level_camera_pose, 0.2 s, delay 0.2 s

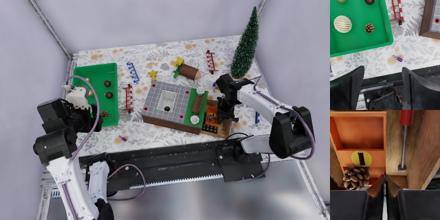R 247 819 359, -2 100 4, 97 3 -25, 3. L -290 630 290, 7 66 75, 100 -1 -8, 63. Camera 881, -2 89 46, 100 2 0
R562705340498600504597503475003 L427657322507566575600499492063

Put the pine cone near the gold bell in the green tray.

R564705339499600503597502474000 L427657322507566575600499491064
